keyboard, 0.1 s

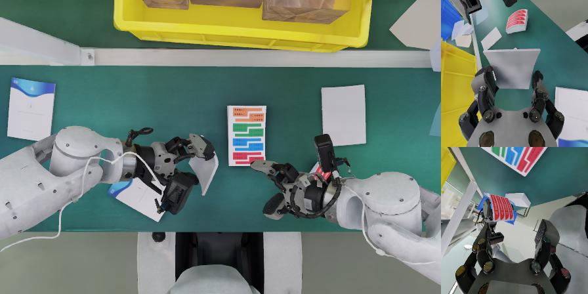R 80 705 -167, -73 68 2, 33 39 -86, 96. L -35 753 -135, 86 50 -12, -35 40 -84, 75. Camera 876, 0 99 -13, 100 0 0

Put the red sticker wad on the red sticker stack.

R> a6 s2 k1 e1 j3 L> d5 r3 s5 k1 q1 l3 x27
